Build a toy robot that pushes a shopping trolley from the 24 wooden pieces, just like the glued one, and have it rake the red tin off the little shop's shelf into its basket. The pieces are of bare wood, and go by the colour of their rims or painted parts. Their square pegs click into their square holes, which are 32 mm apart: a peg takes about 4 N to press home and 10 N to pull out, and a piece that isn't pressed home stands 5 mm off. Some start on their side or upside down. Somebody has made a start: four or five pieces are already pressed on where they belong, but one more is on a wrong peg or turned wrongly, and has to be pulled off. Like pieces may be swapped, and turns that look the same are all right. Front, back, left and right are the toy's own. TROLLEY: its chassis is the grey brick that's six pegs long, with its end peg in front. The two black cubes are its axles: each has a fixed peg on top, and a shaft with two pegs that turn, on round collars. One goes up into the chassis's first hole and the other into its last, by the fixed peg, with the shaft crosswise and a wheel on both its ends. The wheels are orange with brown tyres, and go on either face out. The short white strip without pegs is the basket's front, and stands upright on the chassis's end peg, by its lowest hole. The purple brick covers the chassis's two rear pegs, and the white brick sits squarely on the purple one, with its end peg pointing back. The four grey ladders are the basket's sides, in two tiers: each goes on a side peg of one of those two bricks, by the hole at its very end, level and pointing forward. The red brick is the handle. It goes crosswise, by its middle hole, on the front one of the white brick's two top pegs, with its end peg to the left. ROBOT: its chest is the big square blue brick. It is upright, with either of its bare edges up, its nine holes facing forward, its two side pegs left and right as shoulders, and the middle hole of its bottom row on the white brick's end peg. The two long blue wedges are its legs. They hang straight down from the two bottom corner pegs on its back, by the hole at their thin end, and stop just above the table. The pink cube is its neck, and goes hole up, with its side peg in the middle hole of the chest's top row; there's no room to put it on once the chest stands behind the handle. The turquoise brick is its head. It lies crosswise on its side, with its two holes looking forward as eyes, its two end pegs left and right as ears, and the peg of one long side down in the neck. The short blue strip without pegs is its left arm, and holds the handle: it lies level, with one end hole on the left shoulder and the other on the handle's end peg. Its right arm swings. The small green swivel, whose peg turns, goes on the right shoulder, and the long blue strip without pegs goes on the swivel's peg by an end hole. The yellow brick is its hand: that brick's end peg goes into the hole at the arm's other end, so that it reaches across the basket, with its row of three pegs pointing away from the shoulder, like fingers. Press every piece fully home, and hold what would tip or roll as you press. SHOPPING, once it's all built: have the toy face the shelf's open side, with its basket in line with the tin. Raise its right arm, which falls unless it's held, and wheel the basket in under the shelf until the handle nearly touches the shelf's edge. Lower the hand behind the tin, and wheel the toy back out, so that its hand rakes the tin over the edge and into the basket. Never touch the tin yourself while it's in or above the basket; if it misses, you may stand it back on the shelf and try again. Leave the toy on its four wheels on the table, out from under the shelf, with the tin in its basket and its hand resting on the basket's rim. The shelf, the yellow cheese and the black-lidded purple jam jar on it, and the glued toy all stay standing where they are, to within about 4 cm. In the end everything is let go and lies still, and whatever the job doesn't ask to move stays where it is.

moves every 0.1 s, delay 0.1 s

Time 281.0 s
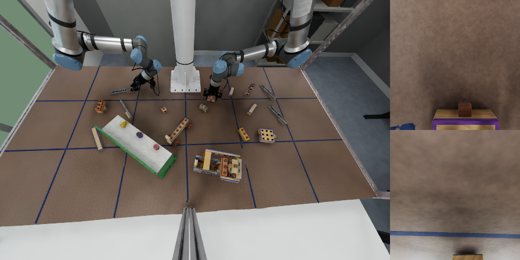C565 R377694433421559485518500402043 L544699410500600500599500485078

R496503499 L500504500
R496503498 L499504500
R496503498 L499504500
R496503498 L499504501
R495503498 L499504501
